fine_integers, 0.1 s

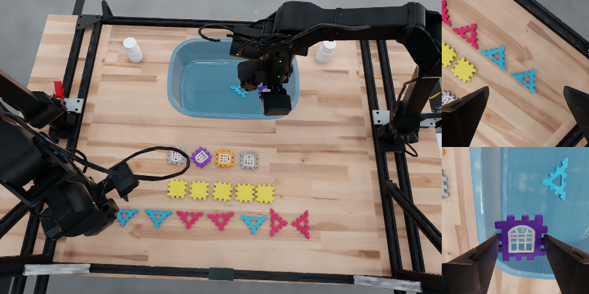R 69 -108 121, 3 -1 -100, 100 9 3, 44. L -247 247 148, -19 -16 -97, -61 79 -1, 79. Camera -308 5 778, 32 1 -95, 4 -100 1
6865,-10840,12079,21061,22946,228,4425,-24716,24734,14753,9401,-27482,1348,7900

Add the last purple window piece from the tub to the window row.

4246,-11291,12033,18871,24737,179,3744,-24730,24734,14764,9418,-27460,1351,7976
